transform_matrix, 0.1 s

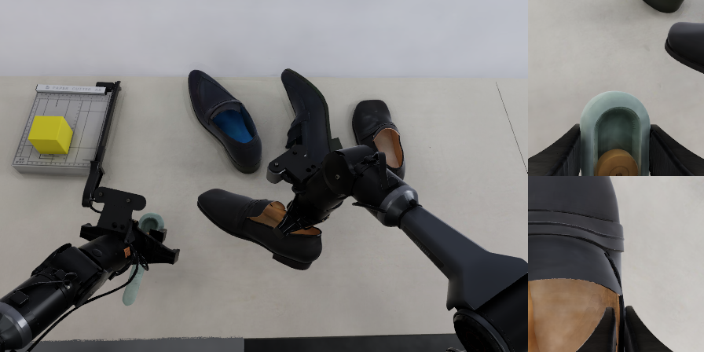R 274 -88 149, 3 31 -95, 65 -73 -22, 5. L 257 172 146, 56 -22 -80, -32 -95 3, 42. Camera -11 3 859, 47 -5 -88, -4 -100 4
right matrix: 0.763 0.646 0.025 0.274 0.608 -0.730 0.312 -0.088 0.220 -0.222 -0.950 0.149; gripper: 0.005
left matrix: 0.766 -0.318 0.558 0.257 -0.236 -0.947 -0.216 0.172 0.598 0.033 -0.801 0.146; gripper: 0.042

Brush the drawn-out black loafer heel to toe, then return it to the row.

right matrix: 0.734 0.673 -0.091 0.284 0.627 -0.620 0.471 -0.075 0.261 -0.403 -0.877 0.125; gripper: 0.000
left matrix: 0.766 -0.318 0.559 0.257 -0.236 -0.947 -0.216 0.172 0.598 0.034 -0.801 0.146; gripper: 0.000
